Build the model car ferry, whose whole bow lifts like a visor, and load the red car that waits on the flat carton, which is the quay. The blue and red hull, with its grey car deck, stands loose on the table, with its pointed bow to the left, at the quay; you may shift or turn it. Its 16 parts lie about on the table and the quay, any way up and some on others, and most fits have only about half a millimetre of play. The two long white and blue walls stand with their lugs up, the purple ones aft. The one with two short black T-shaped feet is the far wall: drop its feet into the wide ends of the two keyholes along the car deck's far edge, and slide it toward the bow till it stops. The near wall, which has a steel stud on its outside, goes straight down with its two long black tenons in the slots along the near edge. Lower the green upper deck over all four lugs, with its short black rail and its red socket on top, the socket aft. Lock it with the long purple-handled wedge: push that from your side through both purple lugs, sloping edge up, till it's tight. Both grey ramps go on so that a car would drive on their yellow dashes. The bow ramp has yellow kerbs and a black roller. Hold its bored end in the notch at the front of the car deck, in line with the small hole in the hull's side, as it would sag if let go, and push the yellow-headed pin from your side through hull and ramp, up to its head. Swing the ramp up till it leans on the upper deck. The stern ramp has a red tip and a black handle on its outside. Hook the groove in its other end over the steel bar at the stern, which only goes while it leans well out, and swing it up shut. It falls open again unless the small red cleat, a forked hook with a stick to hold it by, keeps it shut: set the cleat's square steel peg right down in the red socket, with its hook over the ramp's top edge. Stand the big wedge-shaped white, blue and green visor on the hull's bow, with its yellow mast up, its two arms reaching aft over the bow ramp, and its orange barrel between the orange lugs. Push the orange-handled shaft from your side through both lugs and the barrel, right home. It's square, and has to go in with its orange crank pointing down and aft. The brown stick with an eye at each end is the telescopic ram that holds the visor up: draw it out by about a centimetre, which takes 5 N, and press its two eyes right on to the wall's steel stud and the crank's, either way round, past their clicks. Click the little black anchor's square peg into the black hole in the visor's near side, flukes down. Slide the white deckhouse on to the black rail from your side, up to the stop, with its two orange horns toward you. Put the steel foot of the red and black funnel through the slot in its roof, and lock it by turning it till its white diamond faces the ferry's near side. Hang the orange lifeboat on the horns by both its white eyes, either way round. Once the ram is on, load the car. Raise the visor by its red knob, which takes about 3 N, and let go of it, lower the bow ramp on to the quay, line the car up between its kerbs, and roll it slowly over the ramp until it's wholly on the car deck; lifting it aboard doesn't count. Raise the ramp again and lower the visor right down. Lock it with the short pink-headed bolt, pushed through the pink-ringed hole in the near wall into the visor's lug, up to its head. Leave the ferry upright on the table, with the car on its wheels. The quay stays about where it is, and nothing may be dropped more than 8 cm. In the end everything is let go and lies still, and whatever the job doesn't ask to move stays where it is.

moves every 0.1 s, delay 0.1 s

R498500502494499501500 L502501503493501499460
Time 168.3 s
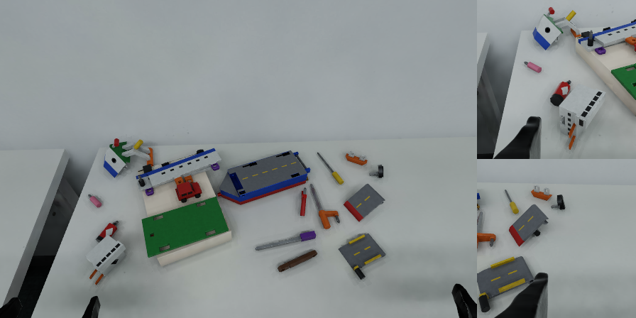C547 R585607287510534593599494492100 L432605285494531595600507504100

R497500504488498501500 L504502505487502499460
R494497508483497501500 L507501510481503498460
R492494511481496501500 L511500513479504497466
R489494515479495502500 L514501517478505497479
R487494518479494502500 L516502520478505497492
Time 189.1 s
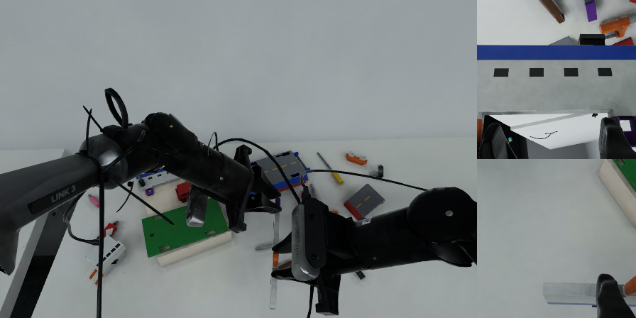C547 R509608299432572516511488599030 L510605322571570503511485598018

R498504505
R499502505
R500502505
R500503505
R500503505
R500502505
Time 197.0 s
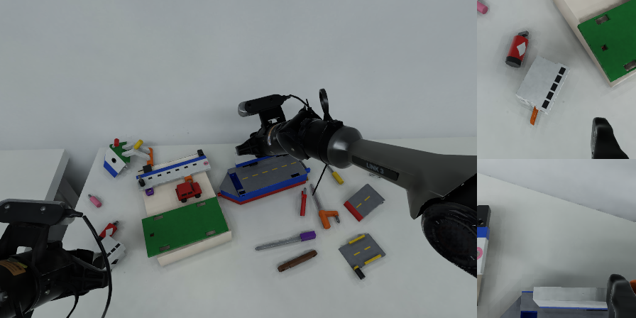C547 R507620375475572565594500535018 L440604301508579560599500487027

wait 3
R500500501
R500500502500500501490
R500500502
R499499503
R499500502
hold
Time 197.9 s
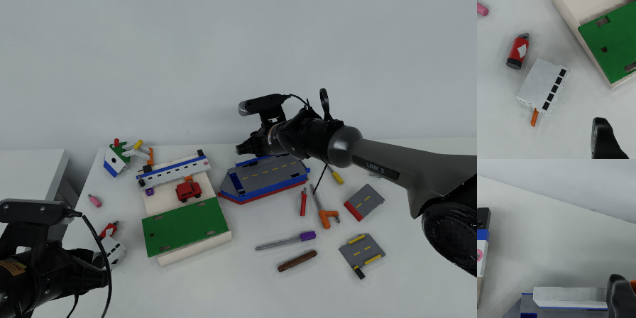C547 R507619376475571566594500535018 L440603301508579561599500487027

R500502501
R500502501
R500502501
R500503500
R501504499
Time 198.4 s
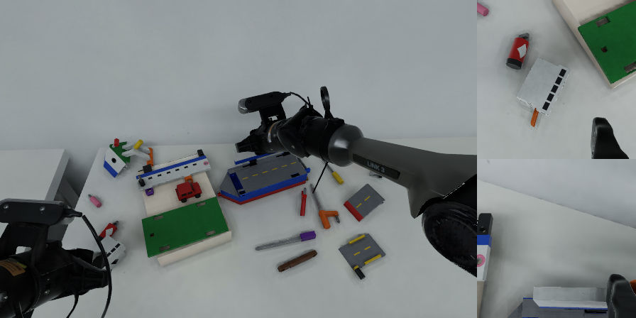C547 R507619376474571566594501535018 L440603301508579561599500487027

R501504499
R501503499
R501502499
R501502500
hold
R500501499
R499500498
R499503499
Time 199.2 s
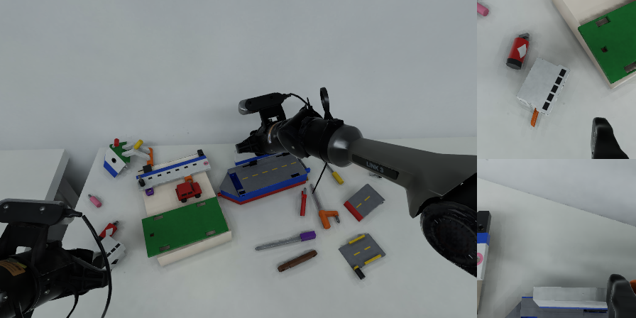C547 R507620376475571565594501535018 L440603301508579561599500487027

R499506499
R500509499
R499507499
R499505500
R499505500
R499506500
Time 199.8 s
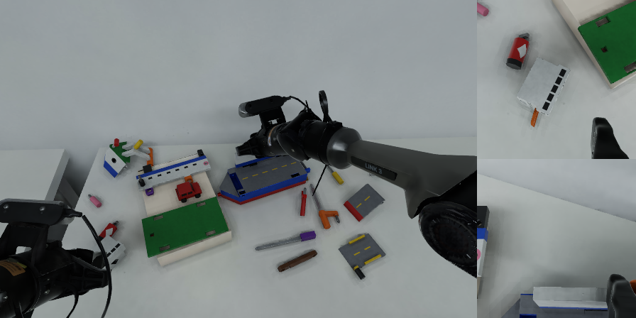C547 R507621376475572565594501535018 L440603301508579561599500487027

R499507500
R500508499
R500508499
R500506499
R500505499
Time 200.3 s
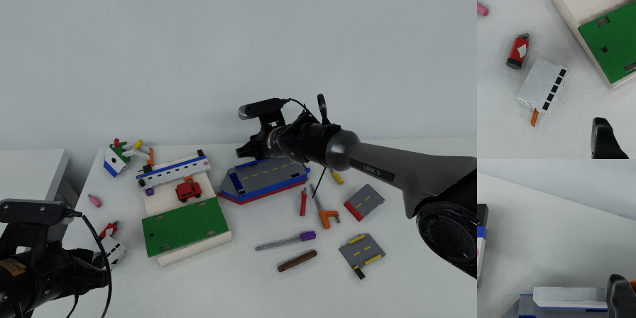C547 R507623376474571565593501536018 L440603301508579561599500487027

R500504499
R501503499
R500503499
R500503499
R500502499
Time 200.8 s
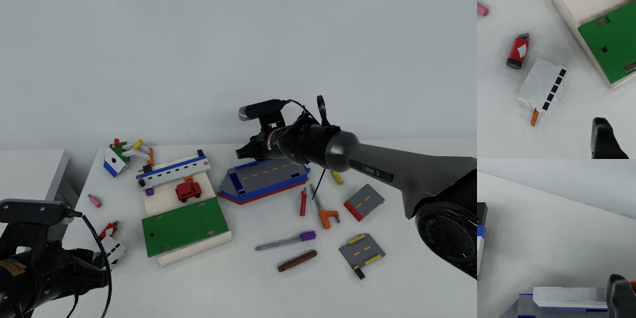C547 R507623376474571566593501536018 L440603301508579561599500487027

hold
hold
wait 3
R500500499499500500514
R498499498499500500506
R498499498
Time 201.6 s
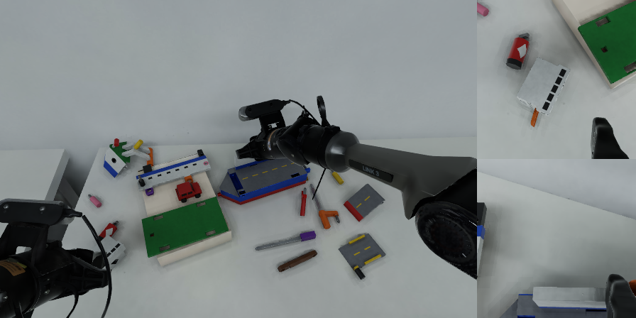C547 R507624376475571566594500535026 L440603301508579561599500487027

R499498499
R495498499
R492498498
R492498498
R490497498
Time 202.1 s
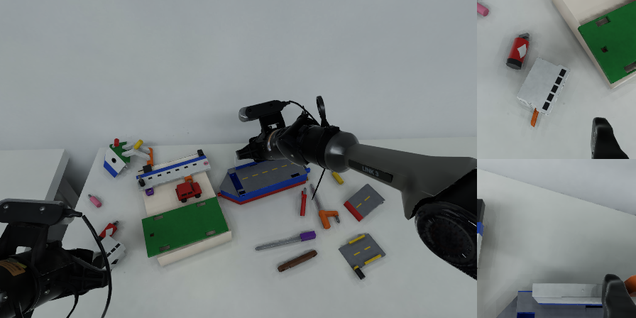C547 R507624376475572565594501535023 L440603301508579561599500487027

R489498497
R490497498
R489497497
R488498497
R490497498
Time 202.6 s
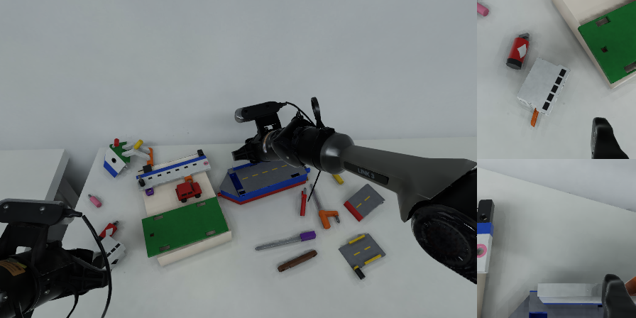C547 R505624375475572565594501534023 L440603301508579561599500487027

R489497498
R488497497
R490498498
R491498499
R494497500
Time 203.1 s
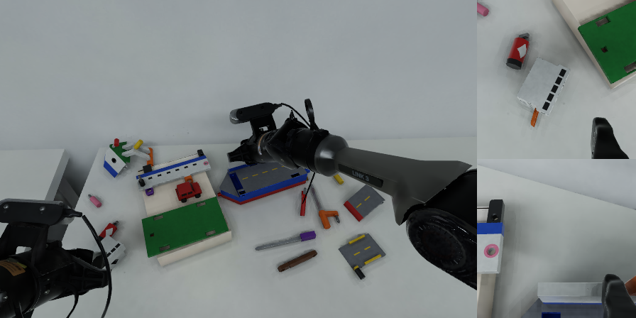C547 R502624374475572565594501534023 L440603301508579561599500487027

R495498500
R495498499
R495497499
R495498499
R496498500
R496498500
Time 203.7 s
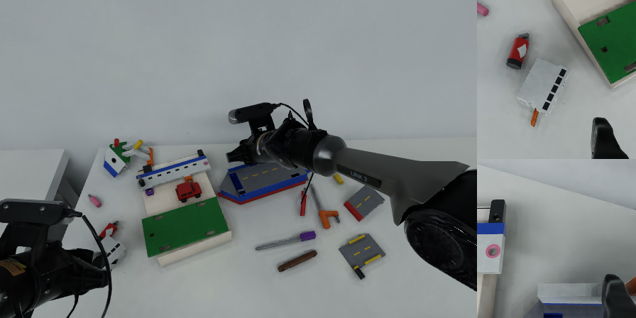C547 R502624374476572565594501534023 L440603301508579561599500487027

R496498499
R497498499
R497498499
R497498499
R497498499
R497498499
R498499499
R498499499
R498499499
R498499499
R498499500
R498499500
R498499499
R498499500
R498499500
R498499500
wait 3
R498499500501499500509 L501503508498494496525
R499499500501499500509 L502505515495489493525
L501506522493484489514
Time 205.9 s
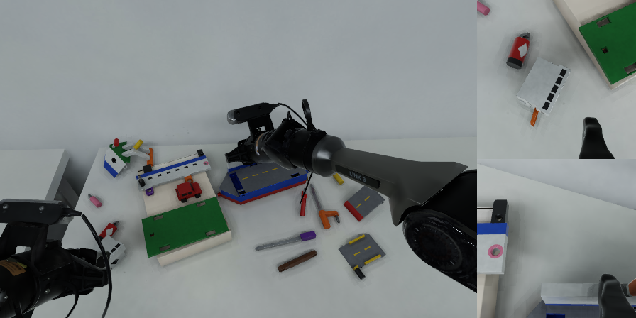C547 R501624374475572565594501535032 L440604302507580560600497492050

R502499501 L502506525492482488500
R506492493 L502506526492481488500
R510485485500501500500 L501506526492480487500
R518481477499502500500 L501506526492480488500
R524478474499503500500 L501507525492480487500
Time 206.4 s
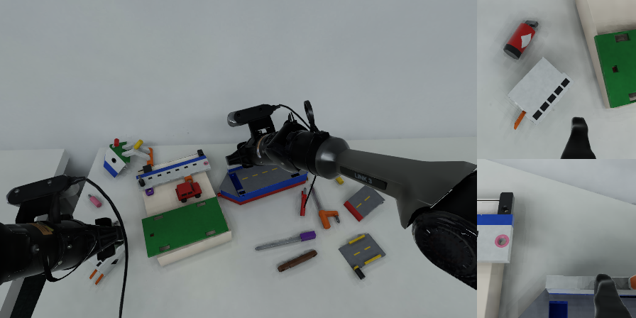C547 R502622370475572564593500536032 L440607310506585552597484516051

R532482473499504499500 L502506522492482488500
R543491475498506498500 L502507518492485490500
R550500476497508497500 L502507516492486490500
R552502476496509497500 L502507515492486490500
R553501477496509497500 L502506515493486490500
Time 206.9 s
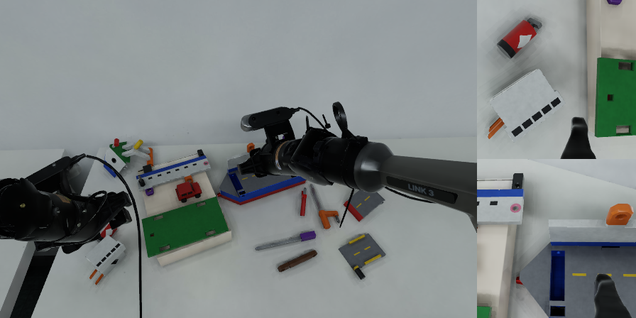C547 R510615356474572564594502535032 L440610319507589544588474540051

R553500477497509497500 L502506515493486490500
R552500477497509497500 L502506515493486490500
R552500476497509497500 L502506515492486490500
R552500476497509497500 L502507515492486490500
R552500475497509497500 L502507514492486490500
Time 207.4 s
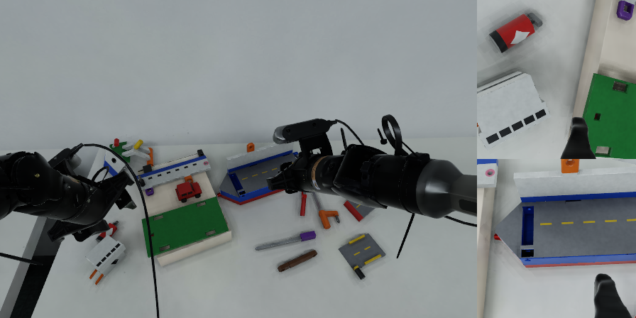C547 R524612344478573564595503530032 L440612325510592539576468557051

R552500474497509497500 L503507514492486490500
R552501474497509496500 L503506514493486490500
R551501474496509496500 L503506515493486490500
R551501473496509496500 L502506515493486490500
R552502472496509496500 L502506515492486490500
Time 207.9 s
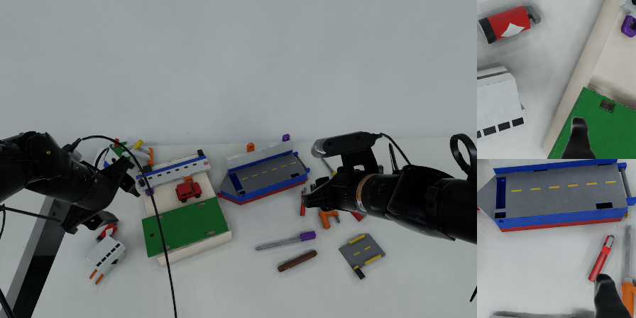C547 R537609332481574565597503526032 L441614331514593534561465572051

R553503470495510496500 L503506514492486490500
R553504469495510495500 L503507514492486490500
R552504469494509495500 L503507514492486490500
R551505468494509495500 L503506514492486490500
R550505467494509495500 L503506514492487490500
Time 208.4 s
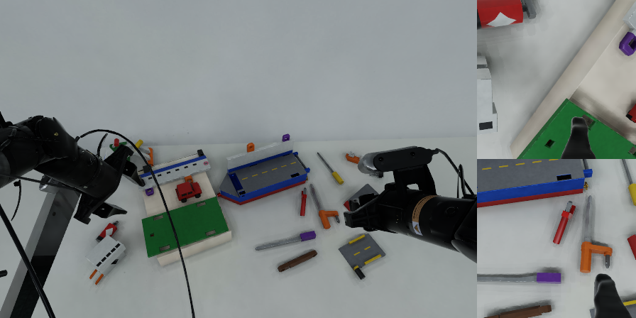C547 R551606321485574565598503520032 L441617338518594528543466584051

R549505466493509496500 L503506514493487490500
R549505466493508496500 L503506514493486490500
R547505465493508496500 L503506515492486489500
R544506465493508497500 L503506514492486489500
R540507467493507497500 L504506516491485488500
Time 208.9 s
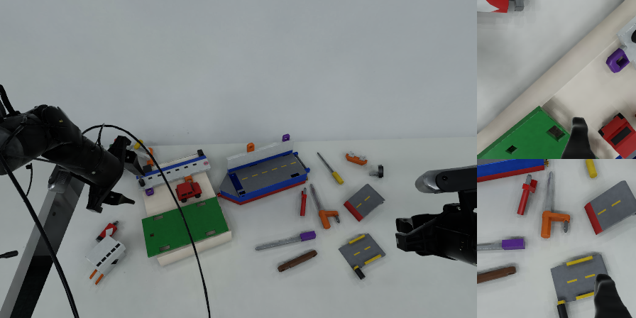C547 R565603310490575565599501514032 L441619344524594526525468592051

R537507468492506497500 L504507518490483487500
R526509476492505498500 L504507521490481486500
R516510483493503499500 L504508521489481486500
R510511489494503499500 L504508521489481486500
R508510491494503499500 L505507520490481486500
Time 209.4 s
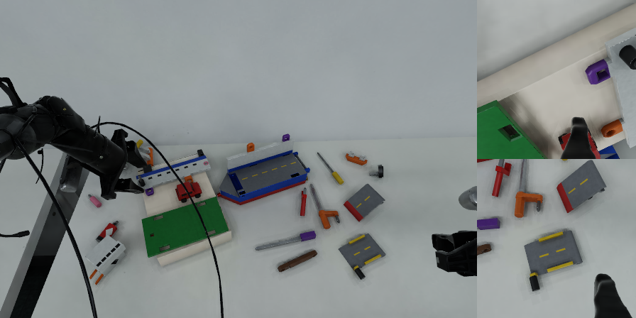C547 R573602303494576565599500510032 L442622353533592522495478598051

R508510491494503499500 L504505513492486489500
R508510492494504499500 L504504512493488490500
R507508493495503500500 L504504511493489491500
R505505496497502500500 L504504511493489491500
R502503498 L503503508494491492500
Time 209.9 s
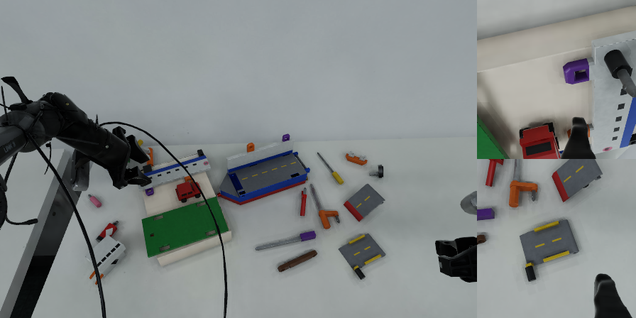C547 R575604301496579561600499508032 L443624359539589521476488596051

L503503507495493493500
L503502507495493493500
L503502507495493493500
L503503507495492493500
L503502505496494494500
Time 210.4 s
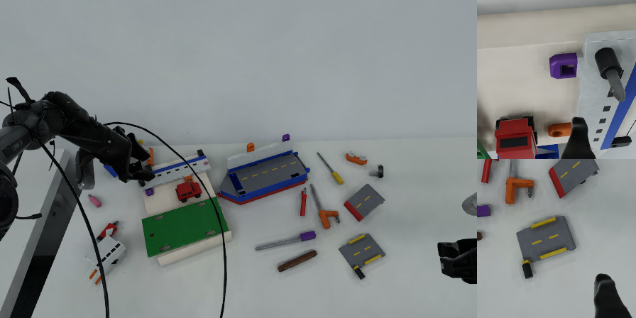C547 R576604301496579561600499507032 L443625363543588521466494594051

L503501502497496496500
L503500500498499497500
L502500499498499497500
L502500499498500497500
L502500499498500497500
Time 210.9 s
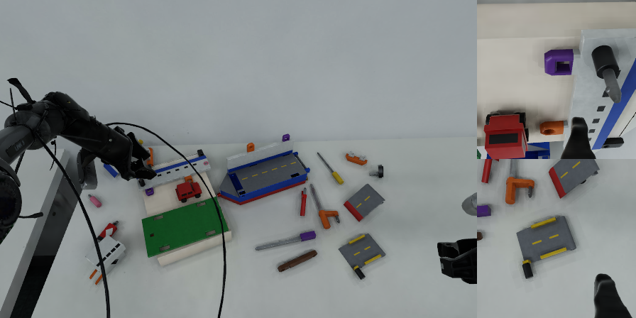C547 R576604301496579561600499508032 L443626363544587522463496593051

L502500499
hold
hold
hold
hold
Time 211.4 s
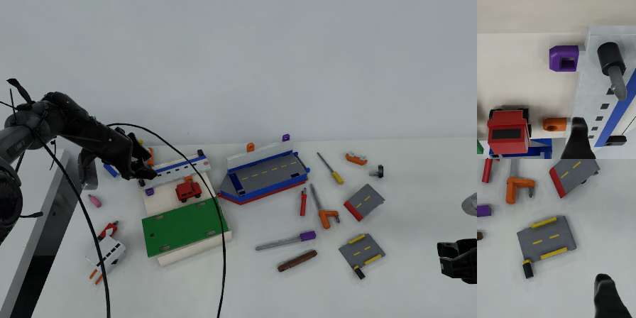C547 R575604301496579561600500508032 L443626363546586520463498593051

hold
L504508501499500500500
L508514502498500500500
L509515502
L509514504
L509512504500501501500
L509510504
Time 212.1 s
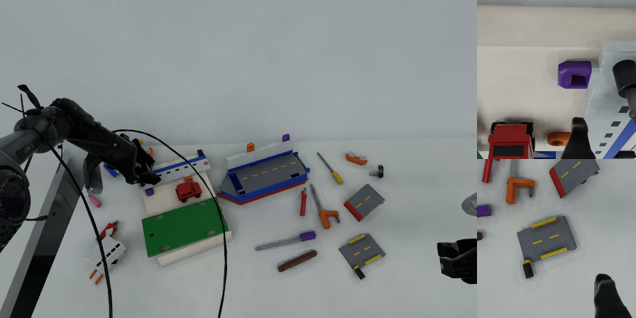C547 R575604301496579561600500508032 L445631363547587517463502593051

L507507504
L506506504
L506506505
L506507505
L507508504
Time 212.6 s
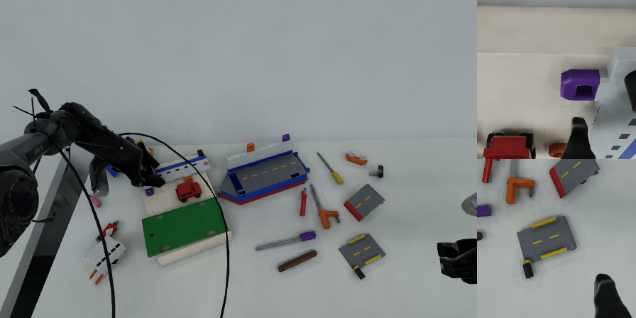C547 R575604301496579561600500508032 L447633363547587516463502593051

L506507503
L505507502
L504505501
L503502501
L503502501
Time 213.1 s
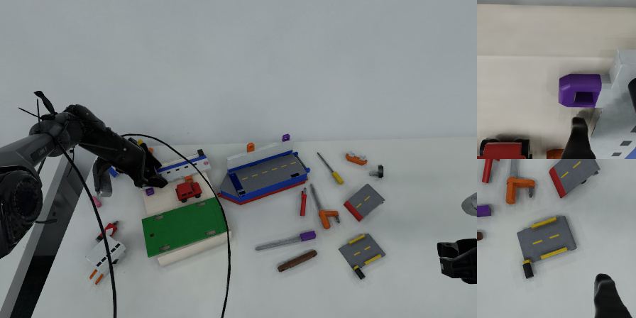C547 R575604301496579561600500508032 L447635364547587517463502593051

L503502501
L503502501
L502502500
L501502499
hold
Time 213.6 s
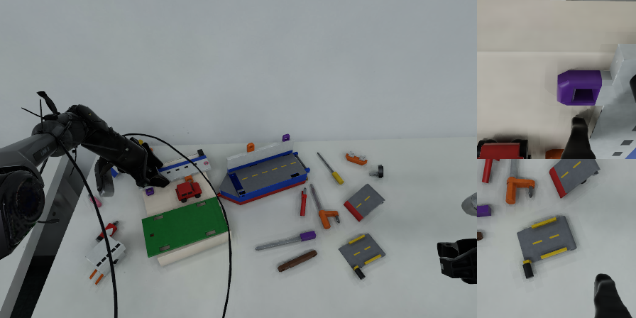C547 R575604301496579561600500508032 L448635364546587517463501593051

hold
L500501499500500500460
L500501499500500500460
L499501500500500500460
L500501500500500500460
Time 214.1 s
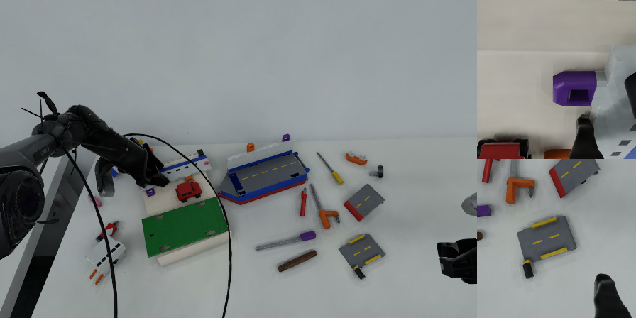C547 R575604301496579561600500508032 L448635364546587517463501593045

L499501499500500500460
L499501499
L500500500
hold
hold
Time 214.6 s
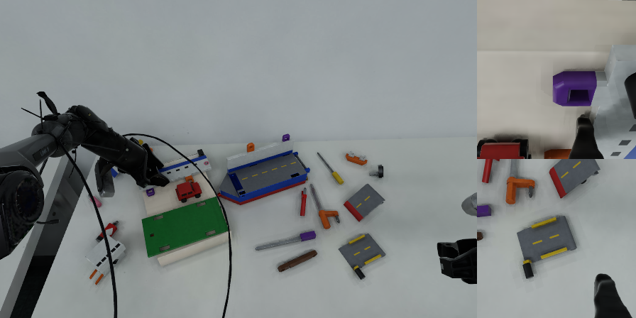C547 R575604301496579561600500508032 L448635364546587518463501593045

R496499501500494496500
R492499502499487492500
R490498502499482488500
R489495503500479485500
R490496503500479485500
R490497503500479484500
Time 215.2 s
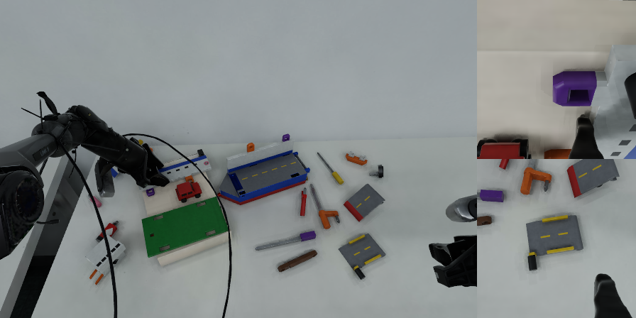C547 R572603302493579560596489525032 L448635364546587518463501593045

R490497503500479484500
R490497503500478484500
R491497503500478484500
R490497503500478485500
R490497504500479485500
